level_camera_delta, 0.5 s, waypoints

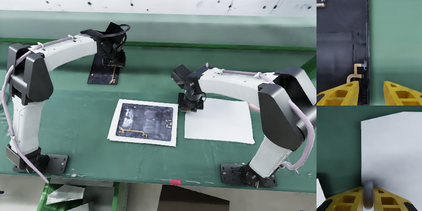R 126 640 273, 2 100 0, 99 -2 -13, 8. L -208 620 525, 1 92 40, 100 2 -5, 25. Camera 653, -1 91 41, 100 1 0

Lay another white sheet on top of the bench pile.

R480450490499500499492 L500499500500500498501
